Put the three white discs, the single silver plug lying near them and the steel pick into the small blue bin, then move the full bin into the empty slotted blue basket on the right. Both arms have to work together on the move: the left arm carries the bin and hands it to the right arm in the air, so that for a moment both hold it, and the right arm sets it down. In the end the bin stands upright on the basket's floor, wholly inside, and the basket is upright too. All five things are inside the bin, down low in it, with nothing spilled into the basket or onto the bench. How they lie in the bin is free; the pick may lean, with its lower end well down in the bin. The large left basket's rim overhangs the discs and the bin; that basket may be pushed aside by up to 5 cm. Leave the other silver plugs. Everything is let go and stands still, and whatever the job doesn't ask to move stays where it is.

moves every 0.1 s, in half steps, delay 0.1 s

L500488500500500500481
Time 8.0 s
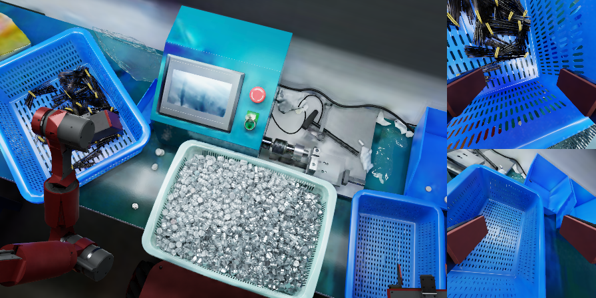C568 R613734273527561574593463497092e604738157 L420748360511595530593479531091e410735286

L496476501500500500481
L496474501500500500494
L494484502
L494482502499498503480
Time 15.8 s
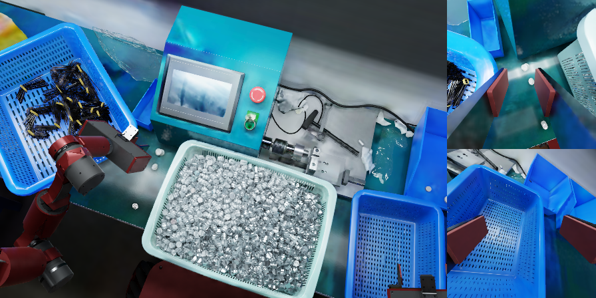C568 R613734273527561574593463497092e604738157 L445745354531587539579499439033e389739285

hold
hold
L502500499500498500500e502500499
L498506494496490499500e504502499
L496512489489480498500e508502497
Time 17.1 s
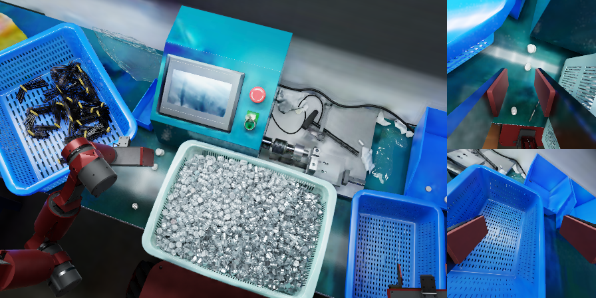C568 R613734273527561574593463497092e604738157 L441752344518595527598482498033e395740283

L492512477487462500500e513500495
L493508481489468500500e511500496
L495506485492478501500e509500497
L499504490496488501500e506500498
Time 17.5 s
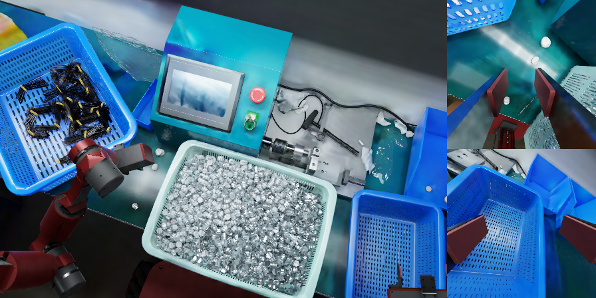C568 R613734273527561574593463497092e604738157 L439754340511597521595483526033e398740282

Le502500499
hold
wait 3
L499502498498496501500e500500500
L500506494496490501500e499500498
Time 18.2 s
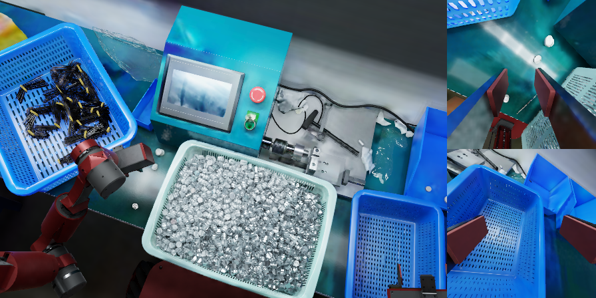C568 R613734273527561574593463497092e604738157 L439755339510597520594484530033e399740282

L502512487496484501500e501502496
L501518478494478502500e499504492
L500520470491472505500e499504492
L499522468491468505500e502504493
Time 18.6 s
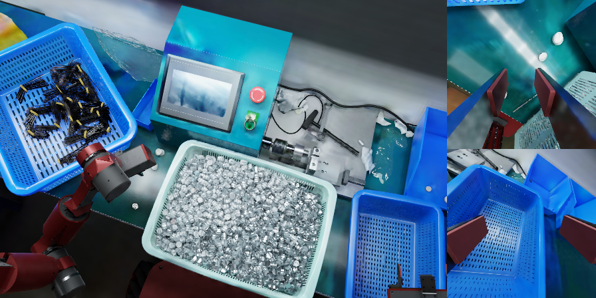C568 R613734273527561574593463497092e604738157 L439758335506598518589487544033e399740281

L499524466494464506500e499504490
L500524464494462508500e499504492
L497522463494464508500e501504491
L496520465496464508500e500504489
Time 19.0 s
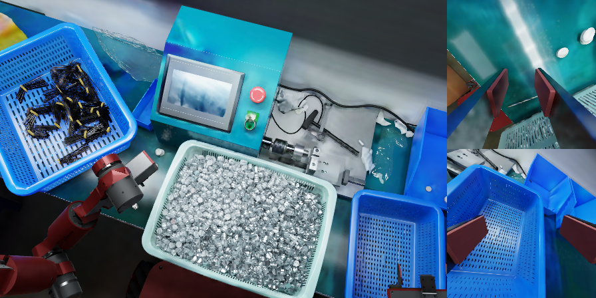C568 R613734273527561574593463497092e604738157 L440763328497599513574494567033e399741279

L495518468499466509500e501504491
L496516472499470509500e500502494
L498512475500476506500e501502496
L496508482499482504500e500502494
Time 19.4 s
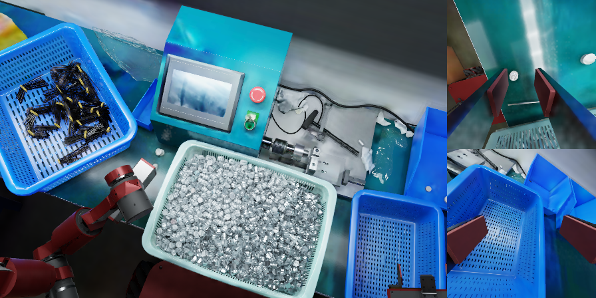C568 R613734273527561574593463497092e604738157 L439766321488599510555498583033e399742277

L497506491499490504500e501502497
L499502496e499500498
hold
hold
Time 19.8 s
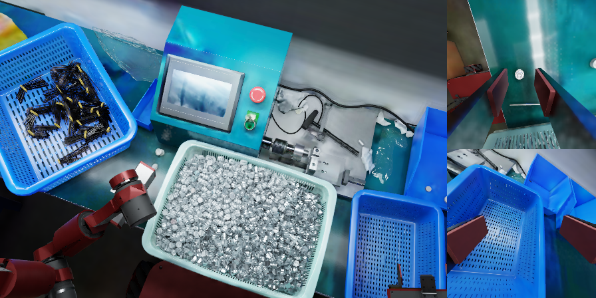C568 R613734273527561574593463497092e604738157 L438767319486599509550500587033e399742277

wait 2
L499508498
L499514496
L499518496
L500520500
L500512500
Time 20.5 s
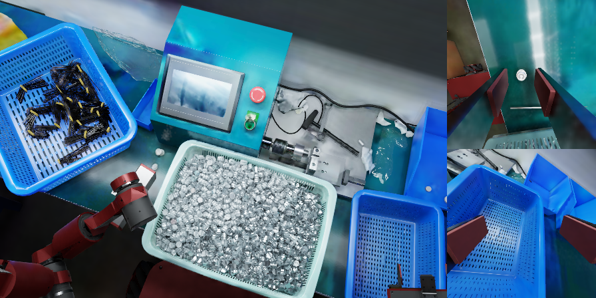C568 R613734273527561574593463497092e604738157 L438771319485599508550500587033e398743275

L500508500
L500512500
L498510501
L500506500
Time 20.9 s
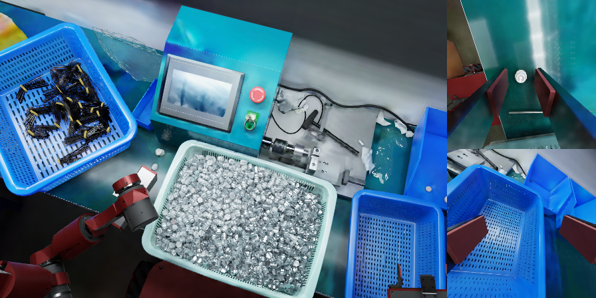C568 R613734273527561574593463497092e604738157 L438772319485599508550500587033e397743274

L500502500500500500474
L500500500500500500474
L500500500500500500495
hold
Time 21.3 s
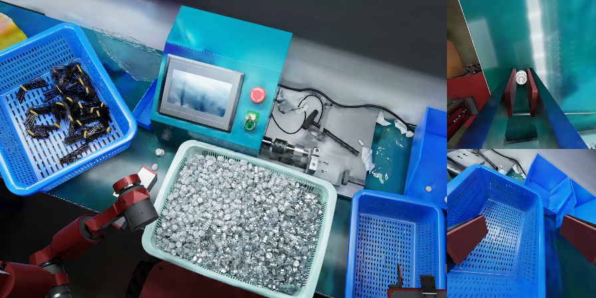C568 R613734273527561574593463497092e604738157 L438773319485599508550500587012e396743274

L500500500500500500495
hold
L500488500500500500504
L500476500
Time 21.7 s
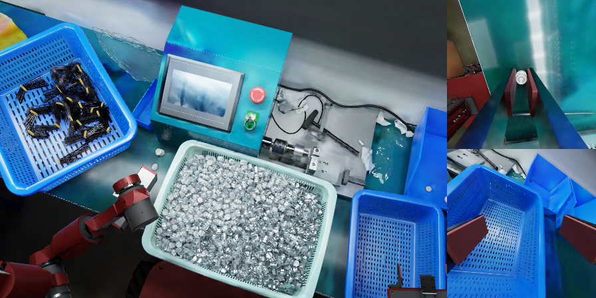C568 R613734273527561574593463497092e604738157 L438773318485599508550500587012e397743274

L501472502500500500490
L501474504
L501474504499500498504
L501484502
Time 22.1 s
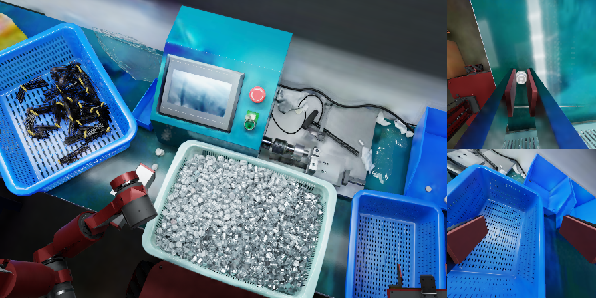C568 R613734273527561574593463497092e604738157 L438768318485599508549501587012e399742276

L500496500500500500490
hold
L500500500500500500504
L502484523503500497500e500494519
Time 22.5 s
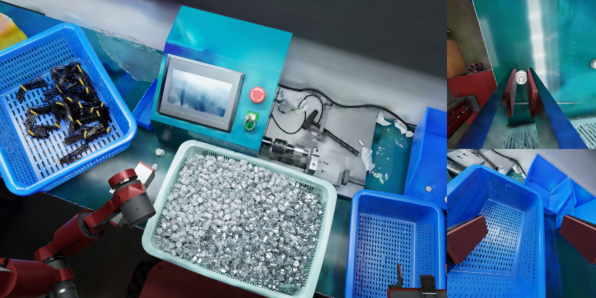C568 R613734273527561574593463497092e604738157 L438767319485599508549500587012e399741278

L503438580511498490490e499472568
L504380638521498480490e498444621
L503332664526500472504e495416650
L497308656530502470500e492400647
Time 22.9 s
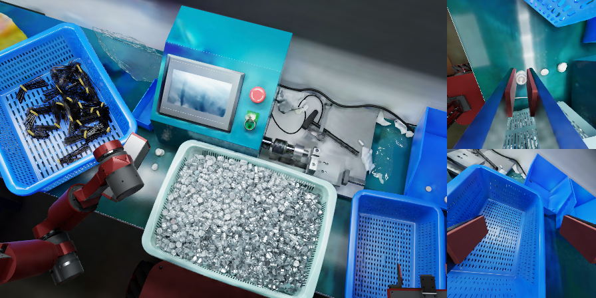C568 R613734273527561574593463497092e604738157 L439749339496598518548486587012e399734294

L494320621527504474490e491404620
L495380572517502483490e494434572
L497450529509500495504e497472529
L498490505
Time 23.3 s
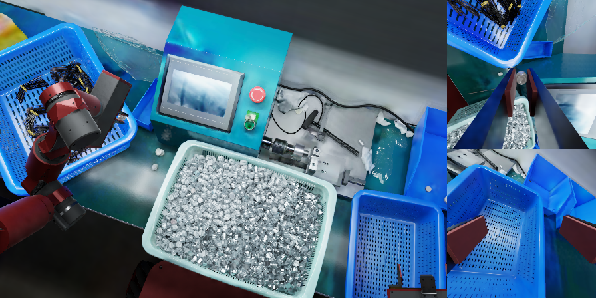C568 R613734273527561574593463497092e604738157 L438718361512593534545465582012e398717316

L500500500500500500490
hold
L500500500500500500504
L501502504e500500500
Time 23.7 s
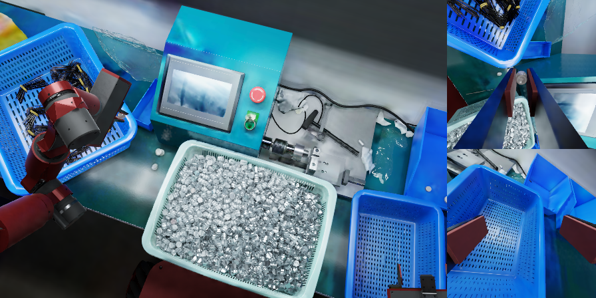C568 R613734273527561574593463497092e604738157 L438717361512593534545464582012e398717316

L510506518497496499490e504498501
L518514534497494497490e508496504
L524522549494492496504e510494503
L528532562494488494500e515492505
